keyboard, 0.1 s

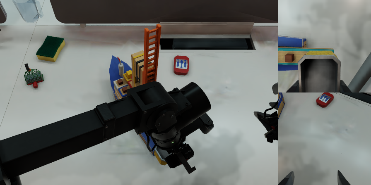R 307 531 317, -38 64 66, 86 -1 50, 51. L 76 581 244, 21 97 13, 49 1 -87, 45. Camera 719, 0 82 57, 100 0 0

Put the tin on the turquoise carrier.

L> d3 f5 e1 x45
